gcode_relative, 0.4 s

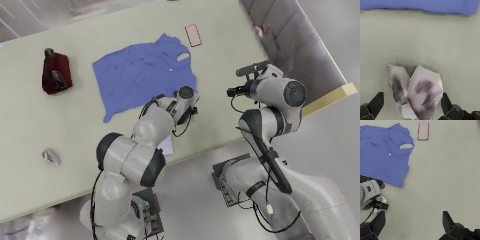R 350 -362 404, 49 0 -87, -1 -100 0, 89. L 412 -140 25, 0 0 -100, -25 -97 0, 89. Camera 76 3 1226, 25 -9 -96, -32 -95 0

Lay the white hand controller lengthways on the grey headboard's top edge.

T2 G91 G1 X0.0 Y0.7 Z0.3 A0.0 B0.0 C0.0 S88.7
